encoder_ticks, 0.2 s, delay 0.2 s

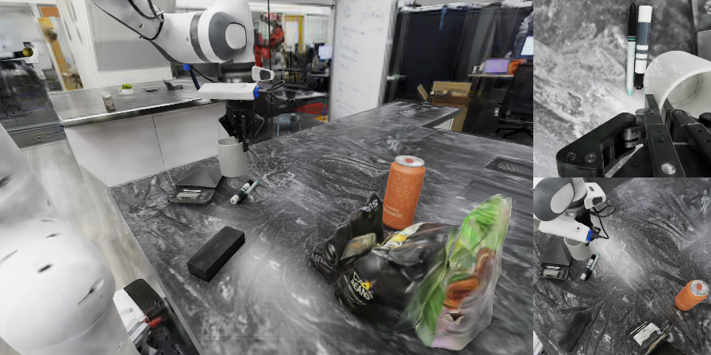R joints 4 -9 11 -122 1 113 -10, 487 130 130, -2 -1 -100, -38 93 -1, 7. Camera 11 -383 385, 66 60 -45, 66 -75 -4
2089,1950,2171,657,2063,3335,1938,7

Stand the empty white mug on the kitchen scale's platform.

2127,1912,2217,630,2088,3335,2021,0
